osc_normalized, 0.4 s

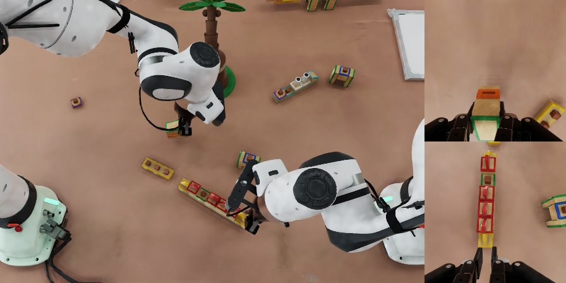R -31 -89 132, 13 23 -97, 89 -46 1, 17. L 234 106 71, -5 24 -97, -100 -7 3, 32. Camera -236 -6 1048, 40 2 -92, 0 -100 -2

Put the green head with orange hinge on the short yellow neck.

[0.000, 0.000, 0.000, 0.000, 0.000, 0.000, 0.63, -0.242, 0.216, 0.067, -0.010, -0.008, -0.316, 1.00]
